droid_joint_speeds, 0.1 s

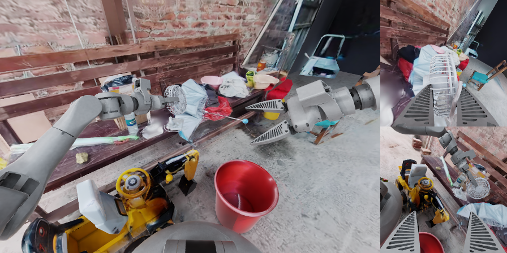R joints -61 -75 25 -120 36 -12 66, 460 -166 760, 33 75 -57, 89 -5 45, 118. L joints 21 42 17 -99 -79 44 9, 742 134 702, 80 -50 -35, -36 -85 39, 55. Base. Camera 42 28 1059, 80 2 -60, 2 -100 0

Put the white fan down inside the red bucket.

[0.00, 0.00, 0.00, 0.00, 0.00, 0.00, 0.00, 0.00, 0.01, 0.11, 0.02, -0.07, 0.10, -0.05, -0.26, 0.88, 0.000, 0.000, 0.00]
